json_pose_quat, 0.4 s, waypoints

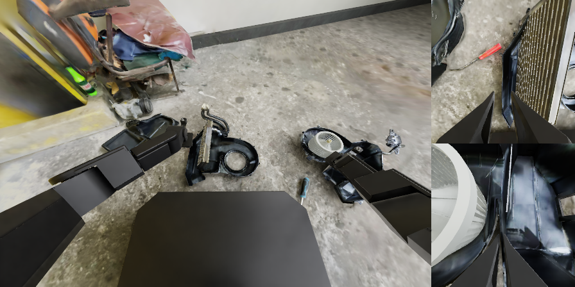R 474 -636 84, 30 -48 -83, -82 -56 3, 6. L 558 180 158, 24 0 -97, -5 -100 -1, 29. Base. Camera 218 25 751, 50 0 -87, -1 -100 0
{"right": {"position": [0.474, -0.636, 0.084], "rotation": [0.149, 0.847, -0.442, 0.255], "gripper": 0.006}, "left": {"position": [0.558, 0.180, 0.158], "rotation": [0.002, -0.992, 0.026, -0.122], "gripper": 0.029}, "base": [0.000, 0.000, 0.000]}

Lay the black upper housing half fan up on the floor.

{"right": {"position": [0.478, -0.626, 0.078], "rotation": [0.143, 0.849, -0.444, 0.248], "gripper": 0.000}, "base": [0.000, 0.000, -0.001]}
